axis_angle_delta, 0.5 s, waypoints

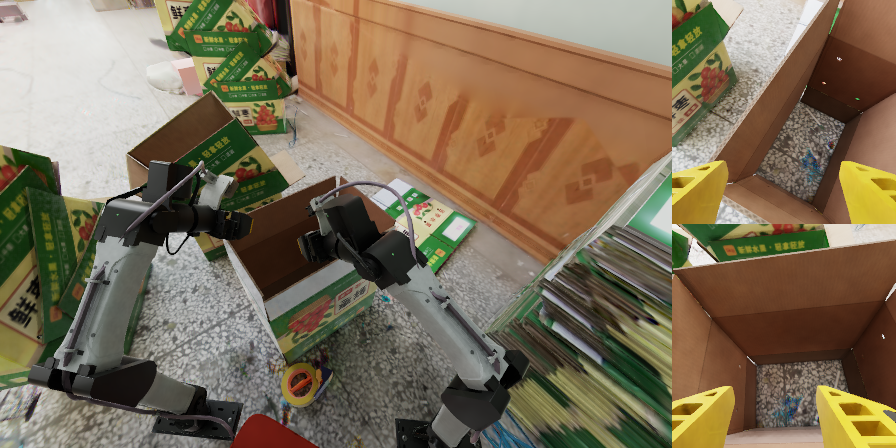R 329 27 565, 60 54 -59, 62 -78 -9, 51. L 363 232 568, 65 -32 -69, -35 -93 10, 71. Camera -60 -41 1053, 66 4 -75, 8 -100 2

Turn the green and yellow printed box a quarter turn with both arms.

right position: 4.3 -5.6 -0.1; rotation: 0.26 -0.41 0.88 2.8; gripper: 4.3
left position: -2.8 0.3 1.0; rotation: 0.01 -0.05 1.00 20.6; gripper: 7.3
